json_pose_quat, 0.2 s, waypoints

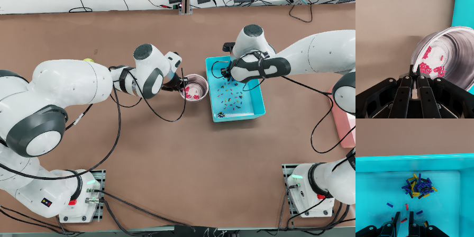R 509 -217 32, -2 3 -100, 2 -100 -3, 18. L 418 46 113, 2 -35 -94, 6 -93 35, 6. Camera -20 55 1069, 30 1 -96, -3 -100 -2
{"right": {"position": [0.509, -0.217, 0.032], "rotation": [0.015, -1.000, -0.011, 0.011], "gripper": 0.018}, "left": {"position": [0.418, 0.046, 0.113], "rotation": [0.178, 0.983, 0.033, 0.005], "gripper": 0.006}}

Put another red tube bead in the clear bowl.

{"right": {"position": [0.522, -0.219, 0.018], "rotation": [-0.002, -1.000, -0.020, 0.003]}, "left": {"rotation": [0.179, 0.983, 0.033, 0.005], "gripper": 0.000}}
